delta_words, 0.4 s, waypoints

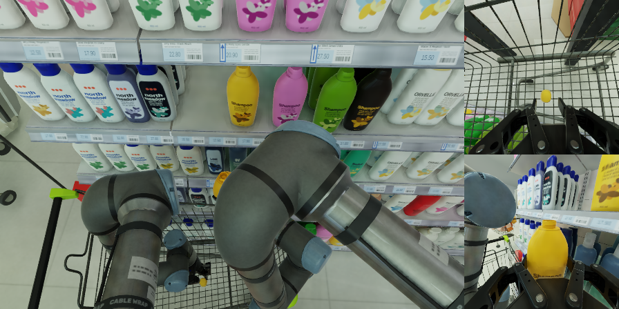R -41 756 348, -73 17 67, 67 -7 74, 79. L -164 1311 187, 20 94 -28, -98 17 -11, 51. Camera 656, -2 86 52, 100 2 0

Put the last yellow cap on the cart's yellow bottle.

R right 0 close 40 L right 6 down 27 near 9 tipaway 0 close 2
